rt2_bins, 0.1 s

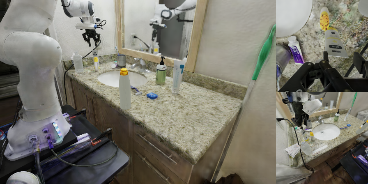R 522 507 202, 13 11 -99, -59 81 1, 50. Camera -85 -583 379, 65 62 -44, 70 -72 2

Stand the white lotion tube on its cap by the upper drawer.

0 128 128 128 128 128 128 112
